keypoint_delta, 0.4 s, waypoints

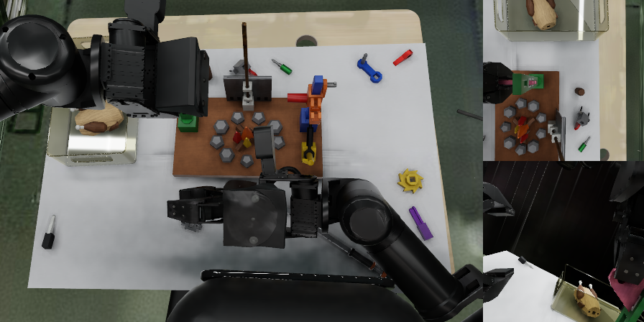R -148 682 134, -100 6 5, 8 89 44, 68. L -155 640 291, 2 98 22, 100 -1 -4, 6. Camera 821, -6 96 29, 100 6 0

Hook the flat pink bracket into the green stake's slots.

R500500500500496498500504502 L499512498495500502507500501
